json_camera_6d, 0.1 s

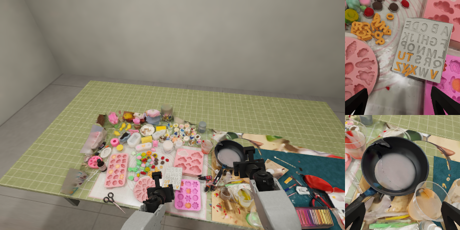R 354 236 835, 8 -7 99, 99 -12 -9, 89. L -49 371 854, 10 9 99, 98 -16 -9, 75. Base. Camera 952, 0 -72 -70
{"right": {"position": [0.354, 0.236, 0.835], "rotation": [-0.122, -0.991, -0.063, 0.989, -0.116, -0.092], "gripper": 0.089}, "left": {"position": [-0.049, 0.371, 0.854], "rotation": [-0.153, -0.983, 0.104, 0.983, -0.163, -0.087], "gripper": 0.075}, "base": [0.000, 0.000, 0.000]}

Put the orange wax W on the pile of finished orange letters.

{"right": {"position": [0.354, 0.236, 0.835], "rotation": [-0.122, -0.991, -0.063, 0.989, -0.116, -0.092], "gripper": 0.089}, "left": {"position": [-0.051, 0.372, 0.857], "rotation": [-0.150, -0.983, 0.103, 0.983, -0.159, -0.086], "gripper": 0.033}, "base": [0.000, 0.000, 0.000]}
